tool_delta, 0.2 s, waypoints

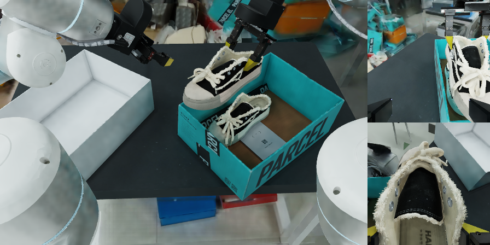R 153 530 661, -39 87 -29, -57 3 82, 69. L -58 481 627, 58 70 43, 59 1 -81, 84. Camera 801, 1 77 64, 100 -1 0

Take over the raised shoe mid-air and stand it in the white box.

R572571535500501497459 L500500500500500500500
